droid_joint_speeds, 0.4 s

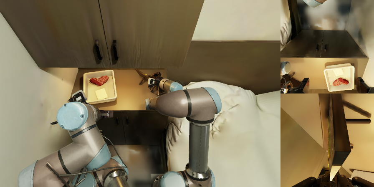R joints -83 -128 -110 26 114 -43, 729 -139 128, 72 50 -48, -69 58 -43, 12. L joints -59 -35 -114 -96 77 27, 263 135 424, 48 2 -88, -2 100 1, 88. Camera -87 -41 1088, 57 -2 -82, -2 -100 2

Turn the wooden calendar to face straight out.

[0.47, 0.05, -0.09, -0.01, -1.25, 0.69, 1.00, 0.00, 0.00, 0.00, 0.00, 0.00, 0.00, 0.00]
